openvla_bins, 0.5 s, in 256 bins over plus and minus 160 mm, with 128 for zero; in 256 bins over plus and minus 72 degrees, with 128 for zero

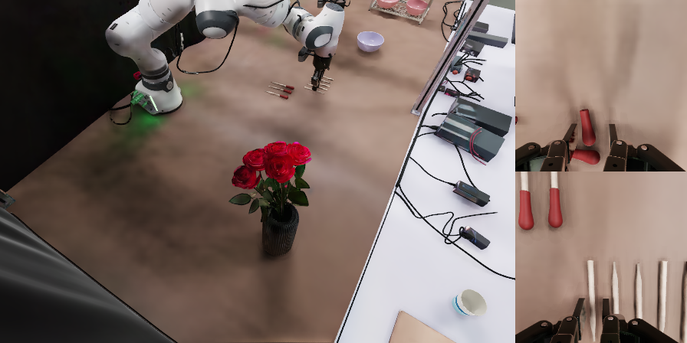R 268 -394 1286, -2 55 83, 46 -74 50, 21. L 408 -774 1552, -1 55 83, 44 -75 50, 37. Camera 869, 0 -56 -83

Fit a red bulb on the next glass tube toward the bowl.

128 130 131 128 128 128 61 128 128 128 128 128 128 107
